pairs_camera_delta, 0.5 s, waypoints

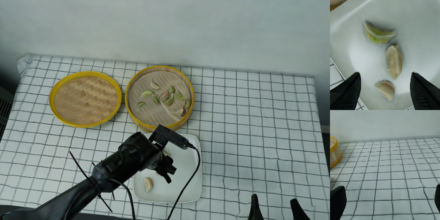R 293 245 565, 7 -79 61, 99 10 1, 99. L -27 153 647, 10 30 95, 85 47 -24, 52. Camera 773, -1 -38 -93

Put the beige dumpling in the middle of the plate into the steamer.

R: position x=+0 y=+0 z=+0 | L: position x=+8 y=+21 z=-9 rotation rx=+0.3 ry=+0.1 rz=-2.1 grip=+1
